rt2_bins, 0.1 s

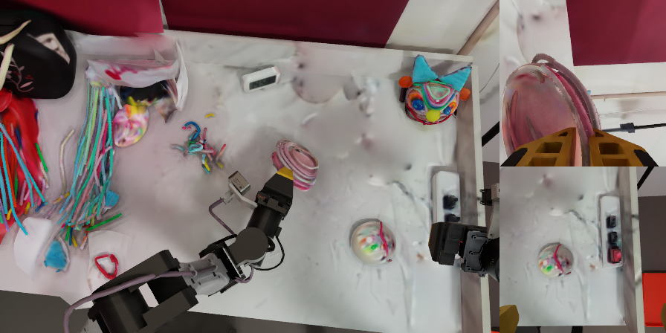R 274 -355 307, 44 -1 -90, -2 -100 0, 94. L 402 -68 120, 95 -32 1, -2 -3 100, 6. Camera 134 -20 1061, 28 3 -96, 9 -100 0

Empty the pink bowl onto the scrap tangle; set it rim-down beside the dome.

0 128 128 128 128 128 128 0 121 118 121 128 130 116 255
